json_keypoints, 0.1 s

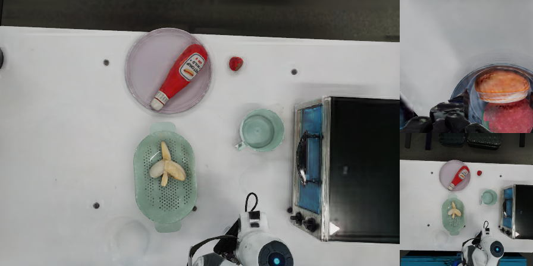R 233 -115 48, -15 7 -99, 74 -66 -16, 63. Camera 509 24 1058, 4 -3 -100, 2 -100 3
{"arm": {"points": [250.9, -122.4, 166.6, 202.2, -87.3, 54.7, 263.6, -141.8, 41.7]}}

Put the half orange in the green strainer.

{"arm": {"points": [251.4, -121.3, 160.2, 202.7, -86.1, 48.3, 264.3, -140.8, 35.3]}}
